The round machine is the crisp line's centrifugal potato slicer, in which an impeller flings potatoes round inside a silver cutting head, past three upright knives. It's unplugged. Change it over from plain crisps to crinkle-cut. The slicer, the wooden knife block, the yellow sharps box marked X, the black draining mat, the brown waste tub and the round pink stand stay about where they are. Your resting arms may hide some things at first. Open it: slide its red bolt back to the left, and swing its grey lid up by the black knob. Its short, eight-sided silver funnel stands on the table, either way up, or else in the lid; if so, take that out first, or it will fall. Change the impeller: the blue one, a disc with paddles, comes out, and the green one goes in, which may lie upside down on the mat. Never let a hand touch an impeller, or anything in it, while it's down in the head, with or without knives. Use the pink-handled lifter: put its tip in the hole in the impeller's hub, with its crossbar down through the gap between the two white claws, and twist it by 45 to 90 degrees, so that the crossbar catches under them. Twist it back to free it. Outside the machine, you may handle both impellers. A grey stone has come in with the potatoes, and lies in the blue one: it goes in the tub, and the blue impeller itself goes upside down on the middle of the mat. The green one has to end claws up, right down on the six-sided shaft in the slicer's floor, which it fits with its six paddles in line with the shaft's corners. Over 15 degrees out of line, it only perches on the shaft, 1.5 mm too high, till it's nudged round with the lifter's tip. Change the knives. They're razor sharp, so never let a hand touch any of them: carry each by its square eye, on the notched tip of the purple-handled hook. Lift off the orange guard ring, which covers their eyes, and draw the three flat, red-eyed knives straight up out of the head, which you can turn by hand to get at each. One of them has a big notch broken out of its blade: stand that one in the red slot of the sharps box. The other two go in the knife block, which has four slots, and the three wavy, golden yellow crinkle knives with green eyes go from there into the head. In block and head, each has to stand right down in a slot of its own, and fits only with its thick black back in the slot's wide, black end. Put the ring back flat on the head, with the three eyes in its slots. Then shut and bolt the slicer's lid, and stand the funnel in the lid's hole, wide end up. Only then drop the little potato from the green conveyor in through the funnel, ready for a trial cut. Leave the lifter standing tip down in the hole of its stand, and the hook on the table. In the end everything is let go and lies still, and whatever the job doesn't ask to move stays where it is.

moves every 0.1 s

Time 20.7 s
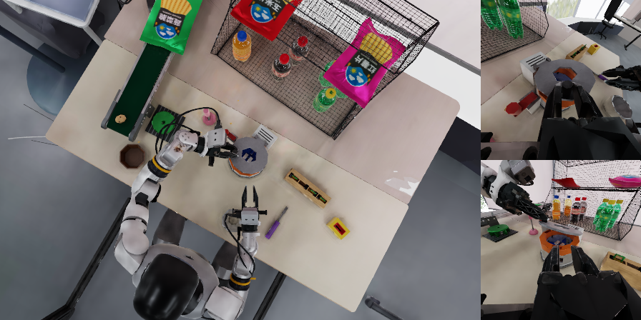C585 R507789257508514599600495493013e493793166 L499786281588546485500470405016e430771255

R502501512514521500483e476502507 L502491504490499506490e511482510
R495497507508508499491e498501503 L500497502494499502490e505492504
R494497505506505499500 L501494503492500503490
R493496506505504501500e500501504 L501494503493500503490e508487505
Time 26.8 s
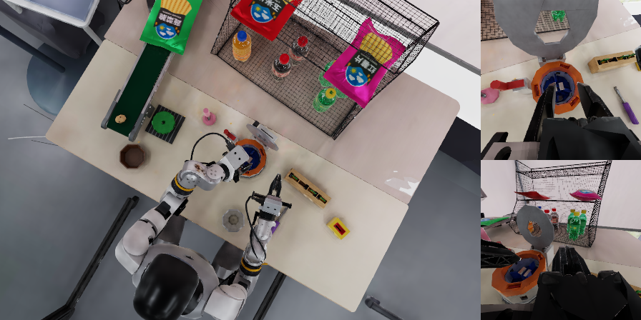C585 R529778263529512595596497471000e502793179 L509790274559572537563489423033e451775244

R524503445490498504500 L523522476497476522500e540489473
R524503445490499504500 L512517490500481517500e520488489
R526503444490499504500 L508509493500490509500
R526503444490499504500 L507503493501497504500
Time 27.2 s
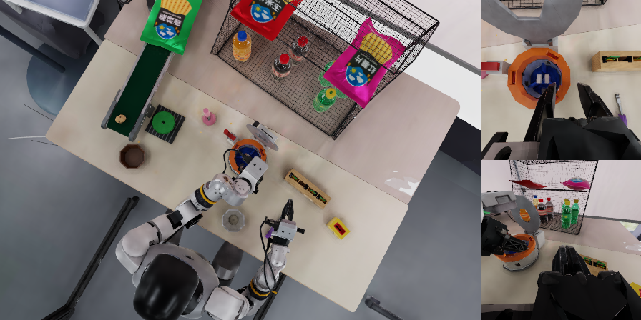C585 R538779244526524594597497474000e506790166 L513795270537582544578499438033e461772237

R522503454492500503500 L503499498
R517502464494501502500 L503498498
R510502479496501502500 L503498498
R507503488497501501500 L504497497
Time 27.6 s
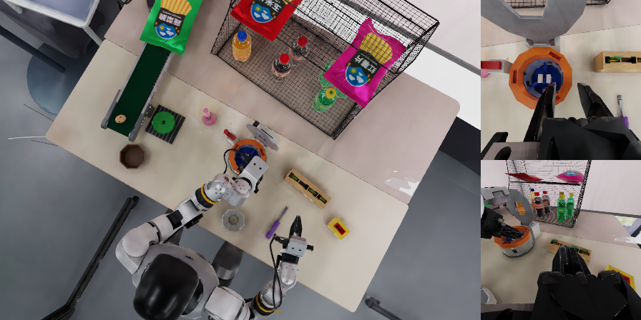C585 R542778234524529592597498475000e507787159 L513795270536582545579500438033e461772237

R504504494 L503498498
R504504495 L502499499
R504504495
R503504495
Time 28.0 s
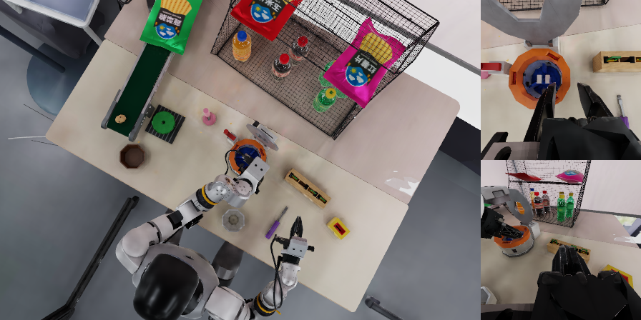C585 R543778233524530592597498475000e507787159 L514795269536581546578501438033e462772237

R502504496
R502503498
R501502499
hold
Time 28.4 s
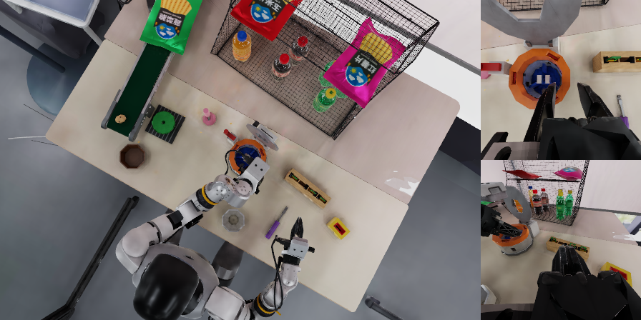C585 R543779233525531592597498474000e507786159 L514795269536581546578501438033e462772237

hold
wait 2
L502505503
L504510506500501500500
L505512507
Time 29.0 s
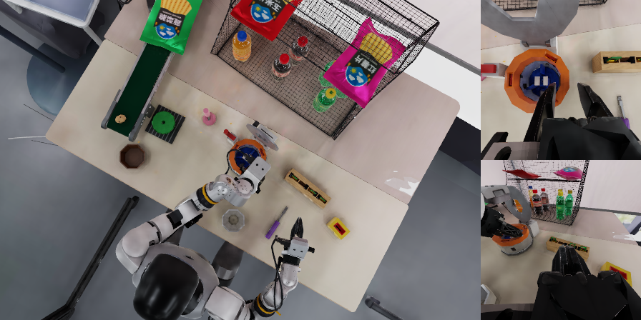C585 R543779233525531592597498474000e507786158 L515797270537581545578500437033e461772238

L504510506500501500500
L504508505
L503507504
L503507505
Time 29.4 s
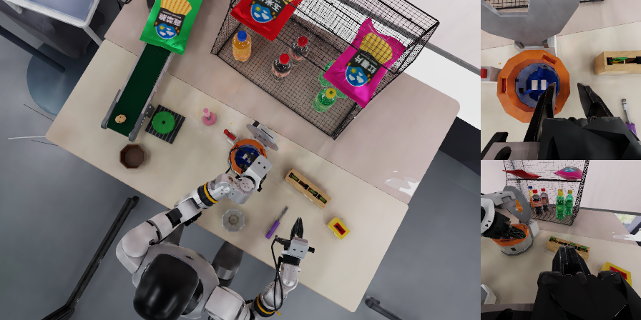C585 R543779233525531592597498474000e507786158 L517800271537581545577500436033e461771240

L502507505
L502507505
L501504504
L500501503
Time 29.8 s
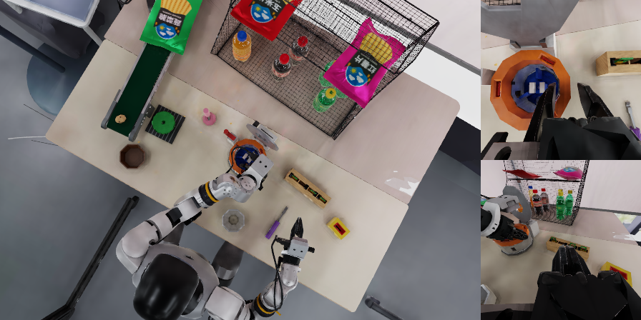C585 R543779233525531592597498474000e507786158 L517802272537581545577501436033e461770240

L499500502
hold
L499500502500500500467
L499500502500500500467
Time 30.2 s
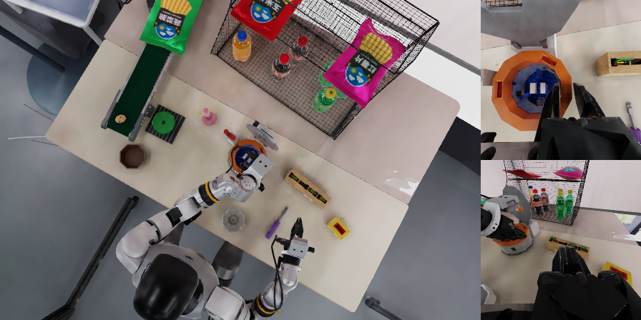C585 R543779233525531592597498474000e507786158 L517802273537581545577501436018e461770240

L500500501500500500481
L500500500500500500485
L500500500500500500485
L500500500500500500485
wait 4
L500497500
L500494500
L500487500
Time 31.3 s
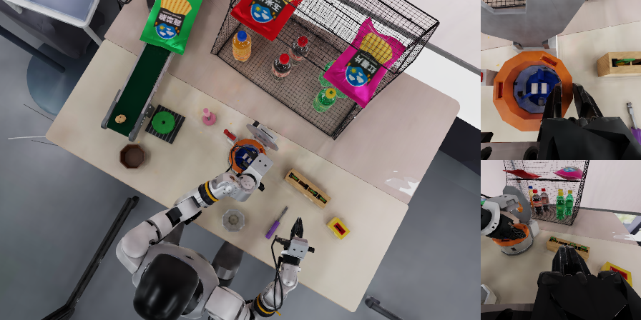C585 R543779233525531592597498474000e507786158 L517801273536581545577501436016e461770240

L500480500
L499471496503505496490
L498466491505510493490
L494463485510519486490
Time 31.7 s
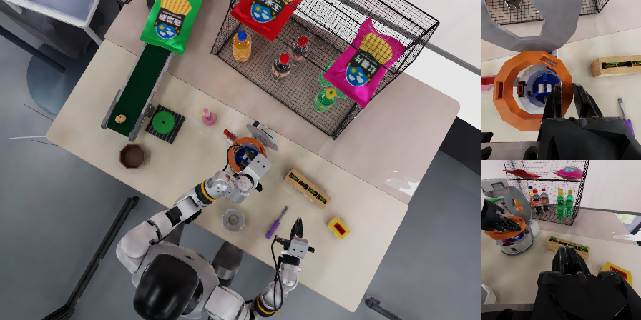C585 R543779233525531592597498474000e507786158 L516792272543578546573500431016e460771241

L487465482514525483490
L476475483513521486490
L468485484510516491490e466522504
L456504487503506498490e462522502
